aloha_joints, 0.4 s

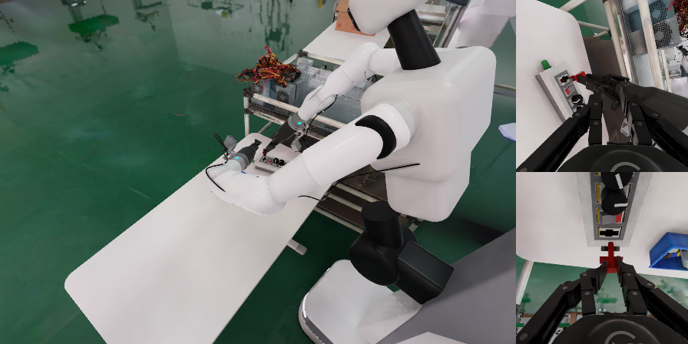R joints 99 -76 -120 71 -135 -33 -20, 564 -49 123, 49 23 -84, -40 92 1, 13. L joints -63 57 38 -38 54 63 -53, 526 52 238, 43 -82 -37, -18 -49 85, 23. Camera -136 689 997, 50 -49 -71, -69 -72 0
[-1.105, 0.992, 0.658, -0.663, 0.943, 1.106, -0.921, 0.23, 1.721, -1.323, -2.091, 1.248, -2.356, -0.576, -0.355, 0.14]

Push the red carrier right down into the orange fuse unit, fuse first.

[-1.106, 0.985, 0.657, -0.664, 0.942, 1.107, -0.922, 0.23, 1.673, -1.341, -2.055, 1.206, -2.388, -0.598, -0.365, 0.00]
